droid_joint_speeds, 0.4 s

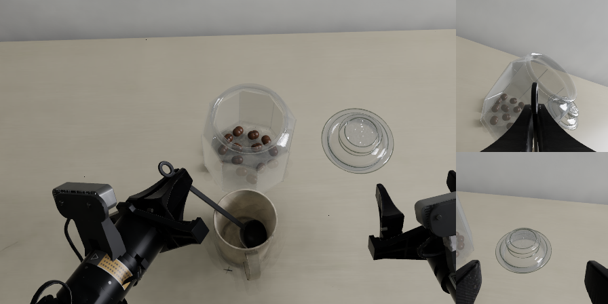R joints 11 102 -38 -2 -35 0, 432 -213 138, 89 18 -42, 20 -98 0, 82. L joints -29 109 -46 1 -43 -39, 432 69 155, 85 -46 -25, -24 -77 60, 3. Camera 155 6 861, 41 1 -91, 1 -100 0

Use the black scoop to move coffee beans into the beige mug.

[0.00, 0.00, 0.00, 0.00, 0.00, 0.00, 0.18, -0.36, -0.33, -0.22, -0.91, 0.50, 1.34, 1.00]
